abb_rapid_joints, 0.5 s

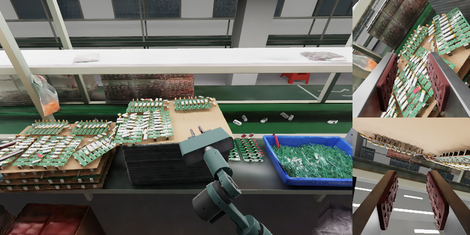R joints 129 -116 45 83 -43 -64 25, 644 -68 326, 96 16 -22, -21 94 -27, 24. L joints -51 -28 50 -139 -49 31 24, 540 518 343, 91 -26 -33, -42 -58 -69, 24. Base. Camera 157 1 715, 83 1 -56, 0 -100 -1
T_ROB_R: MoveAbsJ [128.8,-116.4,45.4,83.5,-42.6,-63.7,25.0], vmax, fine, tool0;
T_ROB_R: g_MoveTo 24.2;
T_ROB_L: MoveAbsJ [-51.0,-28.1,50.0,-138.7,-49.0,30.9,24.2], vmax, fine, tool0;
T_ROB_L: g_MoveTo 24.4;
Set_base [0.0,0.0,0.0];

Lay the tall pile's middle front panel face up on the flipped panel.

T_ROB_R: MoveAbsJ [136.1,-115.4,19.5,61.7,-51.6,-66.1,6.0], vmax, fine, tool0;
T_ROB_R: g_MoveTo 24.1;
T_ROB_L: g_MoveTo 23.5;
Set_base [-0.2,0.0,0.0];
